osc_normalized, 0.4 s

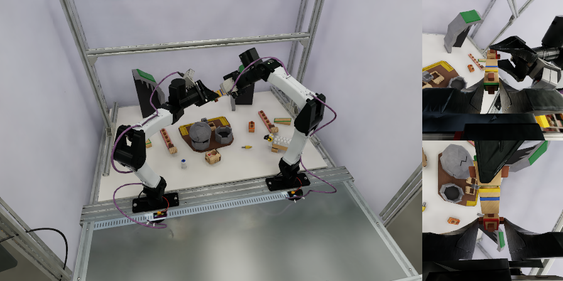R 333 -87 339, 44 63 -64, 57 36 74, 57. L 286 -6 340, 55 -83 -2, -61 -42 67, 31. Camera -687 178 999, 72 -13 -69, -18 -98 0

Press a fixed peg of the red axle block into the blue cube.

[-0.044, 0.057, 0.001, 0.002, 0.005, 0.035, 0.60, 0.000, 0.000, 0.000, 0.000, 0.000, 0.000, 1.00]
